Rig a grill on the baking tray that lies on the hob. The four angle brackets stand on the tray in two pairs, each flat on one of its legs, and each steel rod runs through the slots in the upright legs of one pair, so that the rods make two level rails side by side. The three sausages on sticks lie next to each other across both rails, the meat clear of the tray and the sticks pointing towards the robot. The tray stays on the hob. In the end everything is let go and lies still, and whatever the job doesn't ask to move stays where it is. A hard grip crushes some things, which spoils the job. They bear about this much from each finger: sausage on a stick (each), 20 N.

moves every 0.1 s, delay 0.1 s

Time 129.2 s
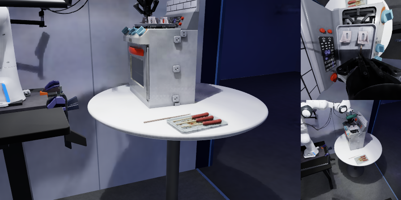C518 R499497561517598503406518469005e384418498

R498501498503498499495
R498501498
hold
hold
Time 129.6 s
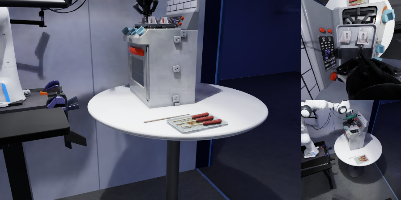C518 R498497560518598506407519468005e383417497

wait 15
R502499499
R502499497
R503498495
R503498494
R504498493
R504498492
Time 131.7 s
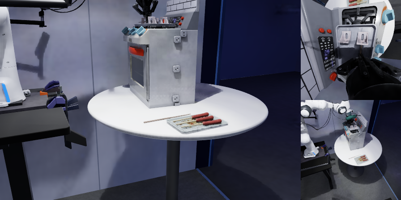C518 R498497560518598506407519468005e383417497

R503498493
R502498494
R501498495
R500498495
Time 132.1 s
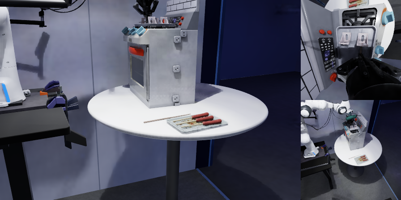C518 R499497558518598506407519468005e383417496

R500498495
R500498494
R499498494
R499498494
R498498493
R498498493
R497498493
R496498494
R496498494
R495498494
R497498494
R498497494
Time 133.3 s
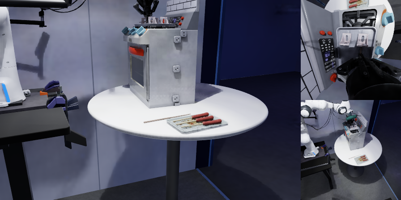C518 R499497558518598506407519468005e383417496

R499499494
R500501495
R499501495
R498501495
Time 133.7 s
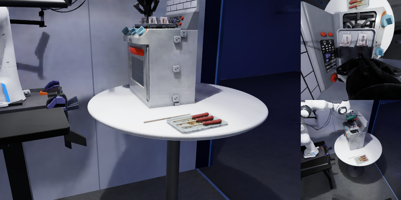C518 R500497557518598506407519468005e383417496

R498501496
R497501497
R497501497
R497501498
R497501498
R497501498
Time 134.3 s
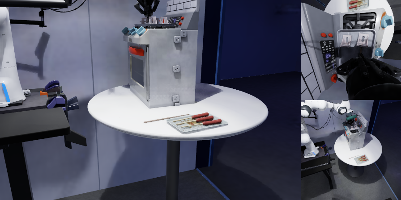C518 R500497556518598506407519468005e383417496

R498500498
R498499499
hold
hold
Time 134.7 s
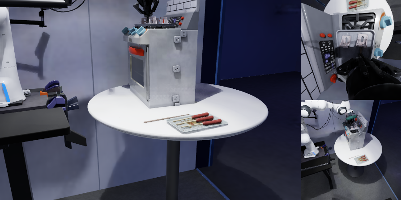C518 R499497556518598506407519468005e382416496

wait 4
R500500502
R500500504
R500500504
R500500504
R500499503
R500499502
R501499502
R502500501
R502501501
R502501501
R501502500
R501502500
R500502499
hold
R500500499
R500499499
R501498499
R502498499
R503498499
R503499499
R503500498
R503501498
R503501498
R502502497
R502501497
R501501496
R502500496
R503500496
R503500495
R504500494
R504500494
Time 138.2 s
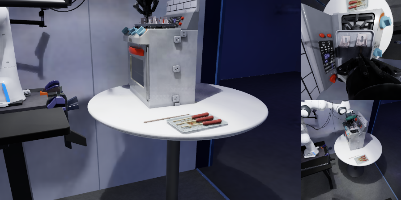C518 R499497555518598506407519468005e382416495

R503500495
R503500496
R502500497
R502500497
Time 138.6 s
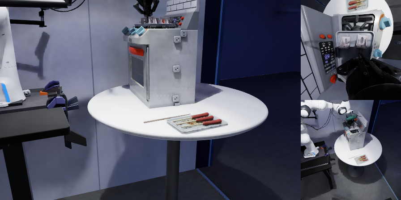C518 R499497554518598506407519468005e382416495

R502500498
hold
hold
hold
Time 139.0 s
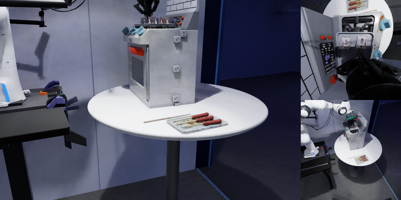C518 R500497554518598506407519468005e382416495

hold
R501500498500502500495
R502500495500504500495
R502500493500504500495
R503500491500504500495
R501500493500503500495
R501501494
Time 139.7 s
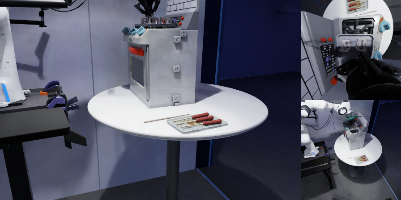C518 R501497552518598506407519470005e382416495

R500501495
R500502495
R500503496
R499503497
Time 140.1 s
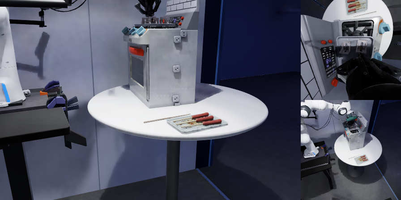C518 R501498550518598506406519470005e382416495

R499502498
R499501499
hold
hold
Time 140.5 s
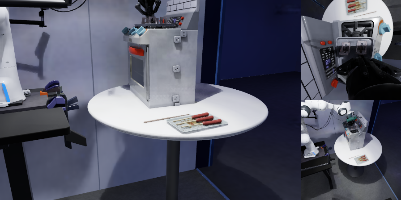C518 R501498550518598505406519471005e382416494

hold
R499500499500501500514
R499500500500501500509
R499500500500501500507
hold
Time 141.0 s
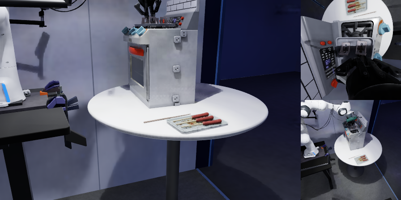C518 R501498550518598505406519471015e382416494

hold
hold
hold
hold
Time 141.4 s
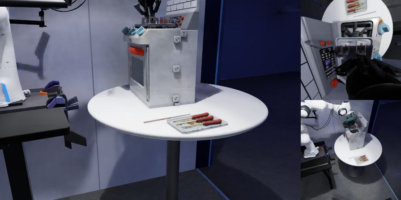C518 R501498550518598505406519471013e382416494

hold
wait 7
R499482502
R499464504501501500500
R504452487504507503500
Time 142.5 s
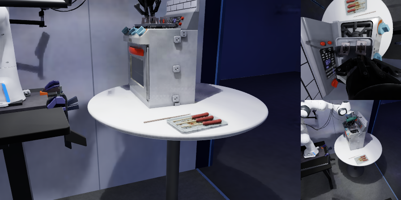C518 R501496550519598506406520472013e381416494

R507446469507514506500
R511461455508516507506
R514478448507516508506
R513494449506515508505
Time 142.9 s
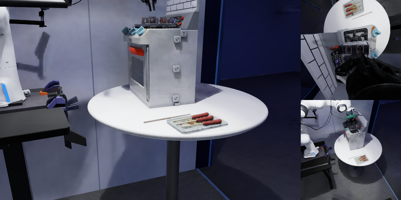C518 R504483540518598511403519487019e380415491

R510501465504511507500
R509507468504510507500
R509512468505511507500
R510517463505512508500
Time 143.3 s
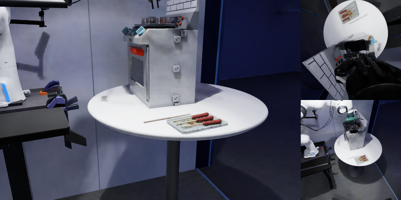C518 R507484528515598514401516500020e380415488

R509516468504510507500
R508520467504510507500
R507523468504511507500
R507527465504512507500
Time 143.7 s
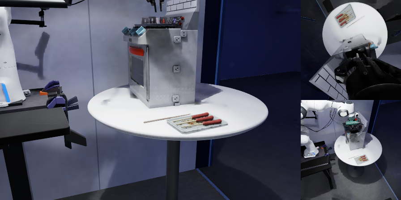C518 R510489517513598516401511512020e383415487

R506523472504510506500
R507526472504510505500
R508529473504511505500
R509533470504512505500
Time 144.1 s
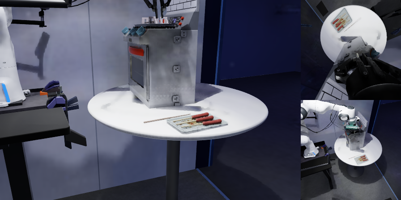C518 R511496508509598518403505523020e385416486

R509529475503510504500
R509532476502511503500
R509534477502512503500
R509538476503513504500
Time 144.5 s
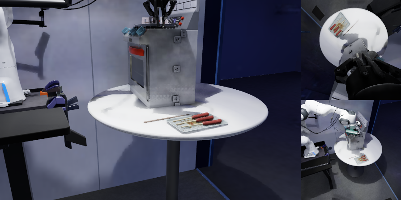C518 R512505500508598520406501534020e389418485

R508532480503510503500
R508535479502510503500
R508538479502511503500
R507542479502513504500
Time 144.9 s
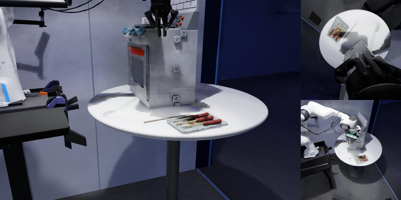C518 R513515493507598521410497544020e392420485

R507536482502511503500
R506538483501511503500
R506540484501511503500
R506544483501513504500
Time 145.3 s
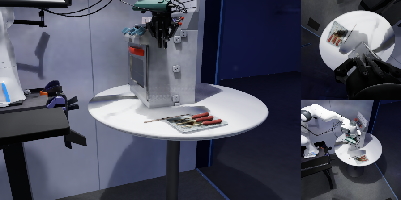C518 R513526488506598521416493554020e397422485

R506537485501510503500
R506539485501511503500
R506541486501511502500
R505546486501513503500
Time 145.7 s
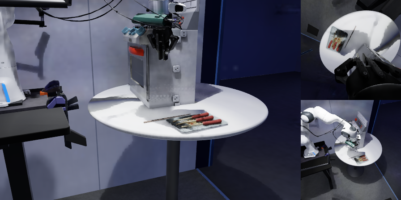C518 R514537484505598521423490563020e401425485

R504539488501510502500
R504541489500511503500
R504543490500511502500
R504547490500513502500
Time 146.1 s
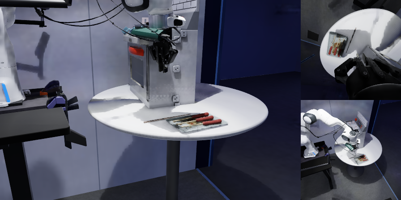C518 R513548481505598521431488571020e406429485

R504540491500510502500
R504543492500511502500
R505544493500511502500
R505548493499513502500
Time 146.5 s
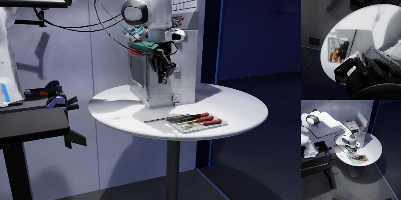C518 R513560479506598520440488579020e411433486

R504541495500510502500
R505540497500510501500
R506537499500509501500
R507534499500509500500
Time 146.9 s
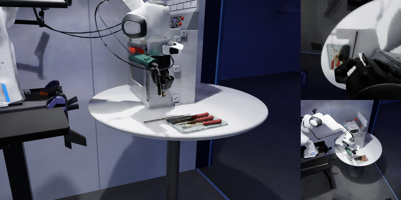C518 R512572477506598518449488585020e415438487

R507528500500507500500
R507525500500505500500
R508521500500504500500
R509519501501503500500
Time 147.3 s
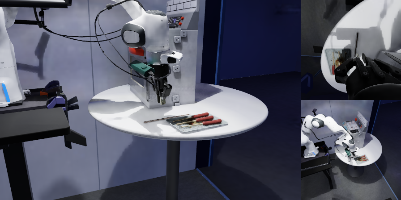C518 R512578477507598516454489588020e418441488

R509517501501503500500
R510515501
R510515501
R510515501
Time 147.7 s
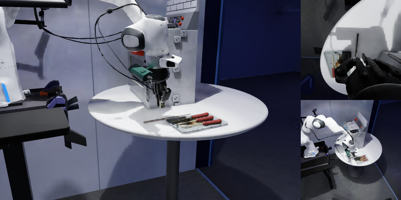C518 R511582477507598516456489589020e419443488

R510515501
R510514501
R511512500
R511509500
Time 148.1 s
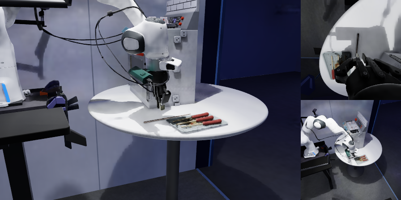C518 R511584477507599516457489590020e420445488

R511507500
R510506501
R510506501
R509506501
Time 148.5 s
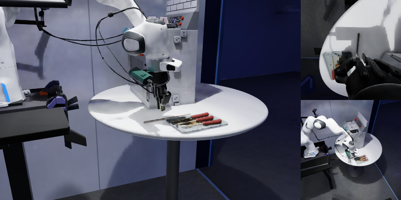C518 R512584477507598516457489590020e421445488

R508506500
R505505500
R503503500
hold
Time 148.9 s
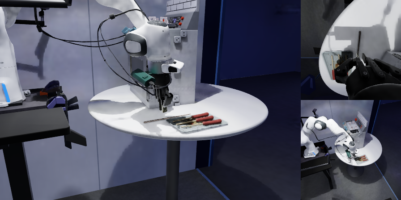C518 R514586477508598517458488590020e422447487

hold
R498498501
R498498501
R497498501
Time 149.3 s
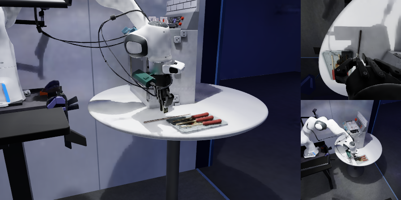C518 R515586477508598517457488590020e422448487

R497498501
R497498501
R497498501
R497498501
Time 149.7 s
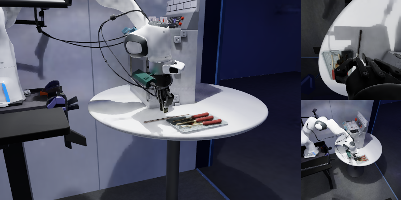C518 R514586477508598517457488589020e422448487

R497498501
R498498501
R498498500
R498498500
R498498500
R498498500
R498499499
R498499499
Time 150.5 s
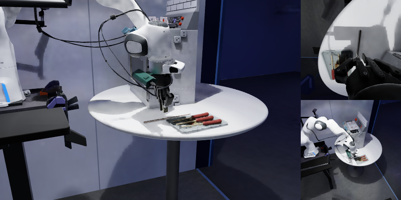C518 R514586477507598517457488589020e422447487

R498500499
R498500499
hold
hold
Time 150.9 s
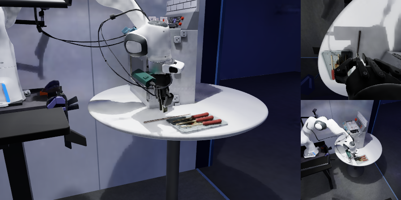C518 R514586477507598517457487589020e422447487

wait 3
R502507502
R503513504
R504513504
R505517505
R507520505
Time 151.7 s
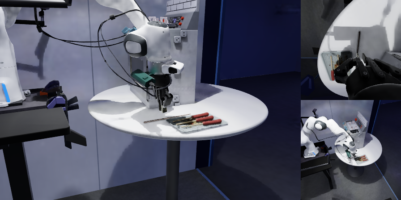C518 R513587478506598517457487589020e422447487

R509521504
R511518503
R514517502
R516517502
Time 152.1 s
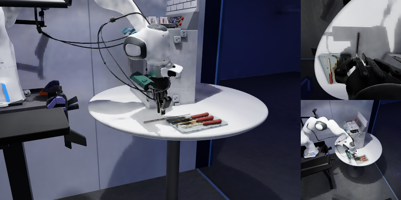C518 R512590478505598518457486589020e423449488

R517517502
R516516502
R515515501
R515514501
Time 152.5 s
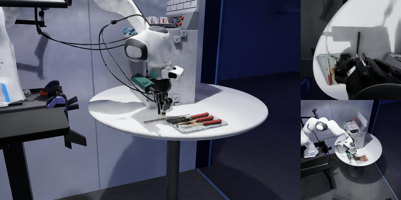C518 R512591479505598518457486589020e424450488

R515512501499501497500
R515512501499501497500
R514511500499501497500
R514511500
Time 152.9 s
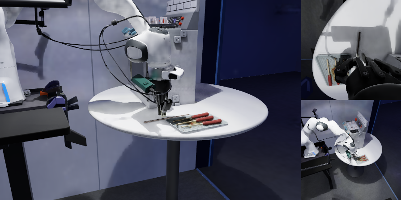C518 R513592479505598518457486589020e424451488

R513511500
R513511501499501497491
R511510501499500498491
R508508500500500499494
R505505499
